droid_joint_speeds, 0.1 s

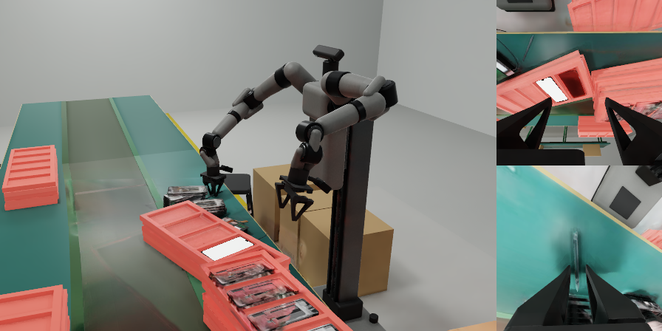R joints -40 48 -60 -87 -122 -63 0, 384 -261 12, 0 0 -100, -49 87 0, 25. L joints -50 92 -48 -99 -97 -59 8, 368 467 249, 25 0 -97, 2 100 1, 89. Camera 929 1630 860, -33 -88 -34, -94 35 0

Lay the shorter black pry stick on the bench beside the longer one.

[-0.01, 0.01, -0.03, 0.01, 0.01, 0.04, 0.01, 0.98, 0.00, 0.00, 0.00, 0.00, 0.00, 0.00, 0.00, 0.01]
